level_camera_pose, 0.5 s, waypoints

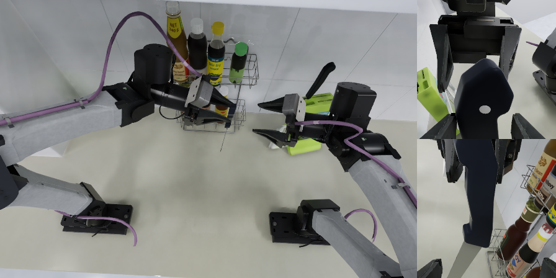R 139 418 305, -93 19 30, 23 -33 92, 61. L 52 393 305, 97 15 -21, -24 29 -93, 34. Camera 716, 2 86 51, 100 -3 0
R535604326407519530523467592061 L513598326597515479476529407034

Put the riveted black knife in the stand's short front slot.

R535604326407519530523467592062 L516597327597511480477533408000
